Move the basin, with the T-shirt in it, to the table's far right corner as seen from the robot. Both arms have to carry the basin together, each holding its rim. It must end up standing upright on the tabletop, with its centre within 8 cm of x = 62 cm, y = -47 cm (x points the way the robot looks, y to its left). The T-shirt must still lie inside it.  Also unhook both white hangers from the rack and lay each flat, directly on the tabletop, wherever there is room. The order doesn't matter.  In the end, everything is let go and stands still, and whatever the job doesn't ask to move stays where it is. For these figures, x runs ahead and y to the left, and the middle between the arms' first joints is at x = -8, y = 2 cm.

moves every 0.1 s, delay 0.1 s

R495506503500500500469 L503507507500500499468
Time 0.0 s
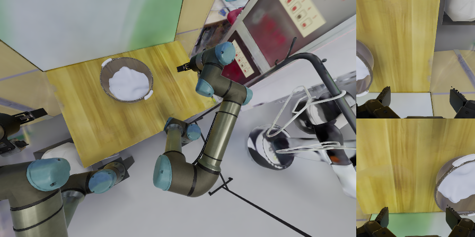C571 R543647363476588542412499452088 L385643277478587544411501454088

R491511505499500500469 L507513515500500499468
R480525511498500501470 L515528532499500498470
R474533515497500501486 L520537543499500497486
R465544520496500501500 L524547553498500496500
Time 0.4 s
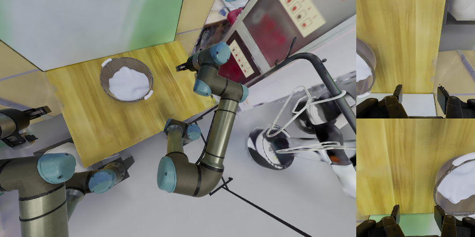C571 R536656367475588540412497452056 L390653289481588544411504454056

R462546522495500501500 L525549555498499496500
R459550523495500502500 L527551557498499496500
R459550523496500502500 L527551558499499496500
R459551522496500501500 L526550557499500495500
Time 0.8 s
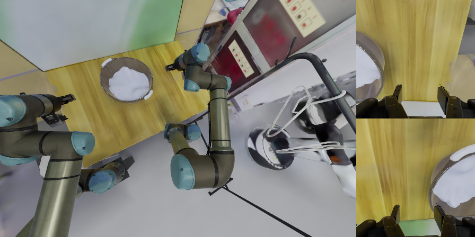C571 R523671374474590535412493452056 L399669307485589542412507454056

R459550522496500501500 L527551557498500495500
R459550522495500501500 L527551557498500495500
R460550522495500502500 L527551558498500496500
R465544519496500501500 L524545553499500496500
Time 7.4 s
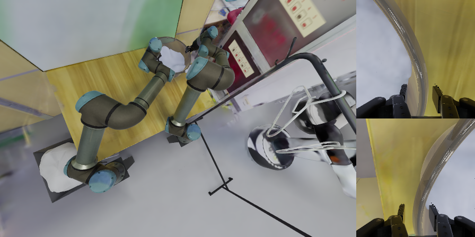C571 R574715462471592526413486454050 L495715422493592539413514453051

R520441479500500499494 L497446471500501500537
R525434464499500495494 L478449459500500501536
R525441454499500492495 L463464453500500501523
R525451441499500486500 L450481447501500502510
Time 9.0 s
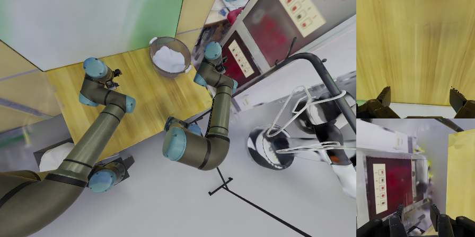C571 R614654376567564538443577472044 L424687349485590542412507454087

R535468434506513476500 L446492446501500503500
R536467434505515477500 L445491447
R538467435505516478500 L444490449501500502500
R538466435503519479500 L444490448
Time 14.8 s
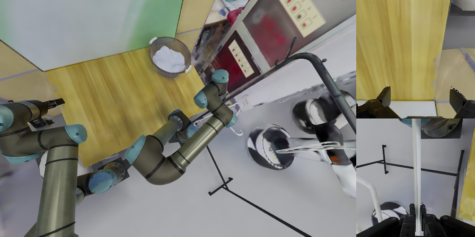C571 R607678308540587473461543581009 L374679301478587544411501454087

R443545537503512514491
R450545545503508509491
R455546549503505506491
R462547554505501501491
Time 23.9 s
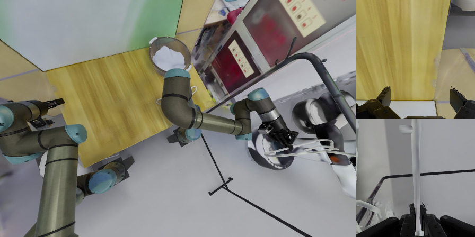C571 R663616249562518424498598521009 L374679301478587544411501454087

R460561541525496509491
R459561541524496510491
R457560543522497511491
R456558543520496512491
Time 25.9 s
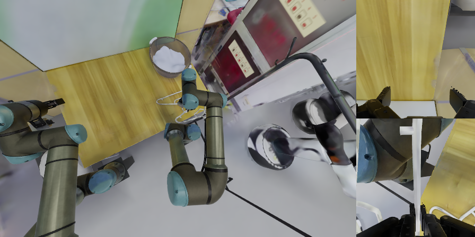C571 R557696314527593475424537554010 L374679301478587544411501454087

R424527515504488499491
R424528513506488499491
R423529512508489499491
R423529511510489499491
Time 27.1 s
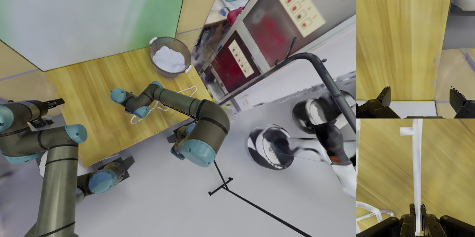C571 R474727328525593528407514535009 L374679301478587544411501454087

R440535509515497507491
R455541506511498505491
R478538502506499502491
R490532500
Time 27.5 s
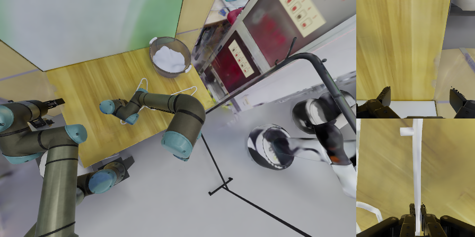C571 R455741331517589543406502533009 L374679301478587544411501454087

R499519500
R500514499
R501506499
R501503498
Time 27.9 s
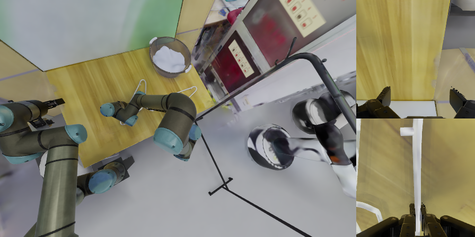C571 R455746331517588544406502533010 L374679301478587544411501454087

R501501498
hold
hold
hold
R501500499500500500521
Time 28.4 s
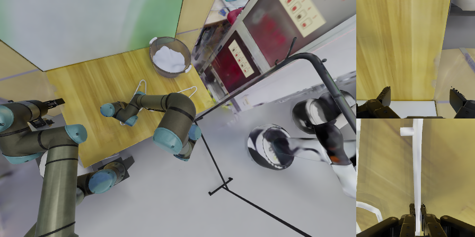C571 R455746331517588543406502533010 L374679301478587544411501454087

R501499500500500500521
R501490500500500500521
R500481500500500501510
R498458499500500501540
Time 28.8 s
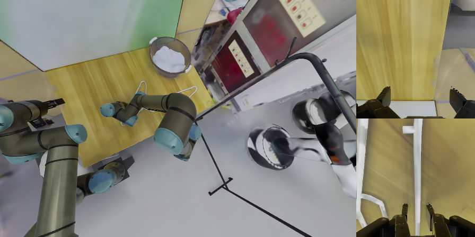C571 R455743330518588543406503533030 L374679301478587544411501454087

R497442497500500501540
R496427496500500500540
R497427494500500500540
R497432495500500500532
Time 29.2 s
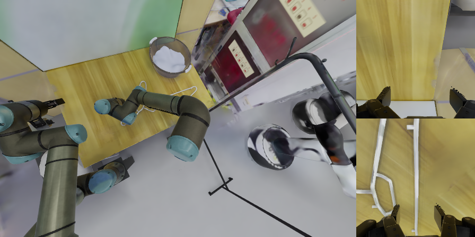C571 R455721329518588543406503533068 L374679301478587544411501454087

R497439495500500501520
R498456497500500501508
R498470497
R499487499
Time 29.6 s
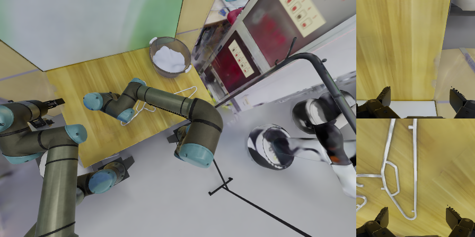C571 R454703328517589543406502533088 L374679301478587544411501454087

R498494499
R499498500
hold
hold
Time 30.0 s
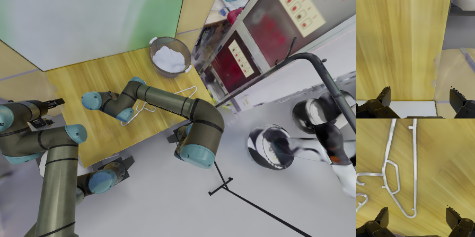C571 R454702327517589543406502533088 L374679301478587544411501454087

hold
hold
hold
hold
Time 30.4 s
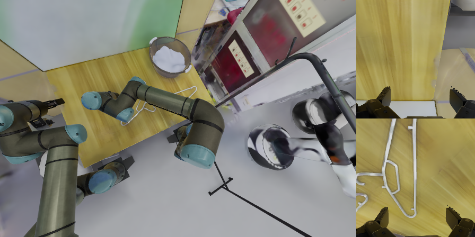C571 R454702327517589543406502533088 L374679301478587544411501454087

hold
hold
hold
hold
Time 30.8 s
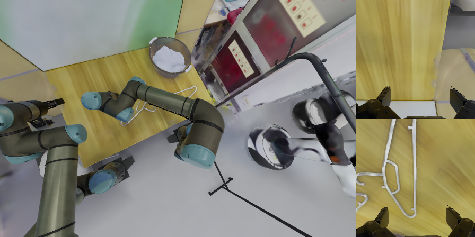C571 R454702327517589543406502533088 L374679301478587544411501454087

hold
hold
hold
hold
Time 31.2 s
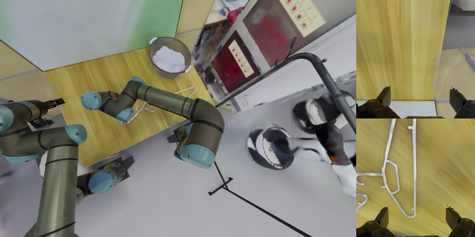C571 R454702327517589543406502533088 L374679301478587544411501454087

done
